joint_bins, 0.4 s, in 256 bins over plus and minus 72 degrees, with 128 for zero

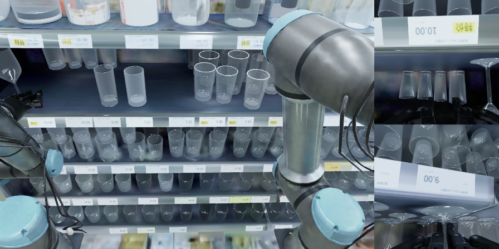R joints 11 -107 136 -109 -26 -102, 424 -591 46, 87 26 -43, -28 96 0, 9. L joints 91 -88 157 -238 -94 1, 434 493 78, 98 -6 -18, 6 100 0, 31. Camera -339 7 557, 78 -4 -62, -3 -100 2

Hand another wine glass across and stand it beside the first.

126 116 127 178 114 90 0 123 126 128 133 101 134 78
